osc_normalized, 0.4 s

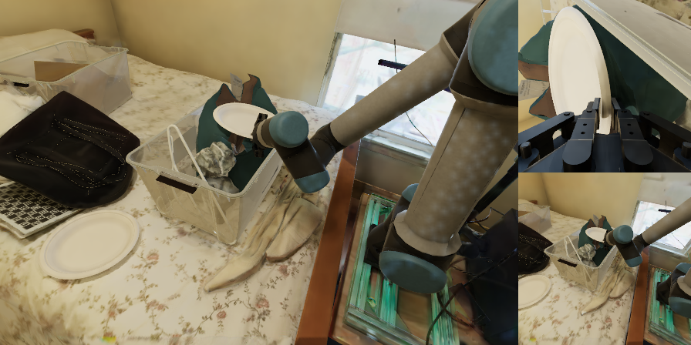R 495 -56 282, 55 -60 -59, -24 56 -79, 12. Camera 217 562 715, 29 -70 -65, -90 -44 8

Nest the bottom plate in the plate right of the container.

[-0.003, 0.001, 0.064, -0.002, -0.005, 0.002, 1.00]
